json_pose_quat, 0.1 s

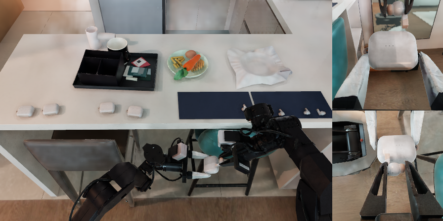R 335 -169 83, 3 58 -81, 100 -7 -2, 23. L 342 -129 30, -6 -100 6, -100 6 2, 59. Camera 1 2 749, 62 1 -79, 4 -100 1
{"right": {"position": [0.335, -0.169, 0.083], "rotation": [0.214, -0.699, -0.647, -0.217], "gripper": 0.023}, "left": {"position": [0.342, -0.129, 0.030], "rotation": [0.534, 0.474, -0.495, 0.495], "gripper": 0.059}}

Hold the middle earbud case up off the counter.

{"right": {"position": [0.336, -0.169, 0.087], "rotation": [0.213, -0.696, -0.649, -0.222], "gripper": 0.000}, "left": {"position": [0.340, -0.130, 0.031], "rotation": [0.535, 0.471, -0.497, 0.495], "gripper": 0.019}}
